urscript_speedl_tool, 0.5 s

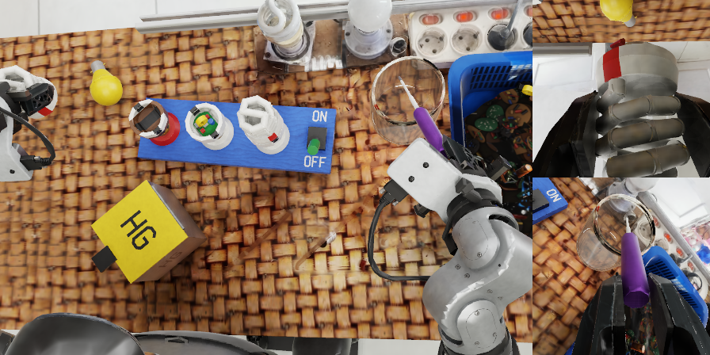R 82 648 129, -17 67 72, 66 -46 59, 17. L -436 634 223, -3 83 56, -100 -3 -2, 52. Camera 853, -18 97 15, 98 18 0

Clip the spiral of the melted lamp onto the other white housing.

speedl(in_tool([0.006, 0.002, 0.086, 0.23, -0.34, -0.02]), a=5) # right
rq_move(246) # right
speedl(in_tool([0.000, 0.000, 0.000, 0.00, 0.00, 0.00]), a=5) # left
rq_move(126) # left
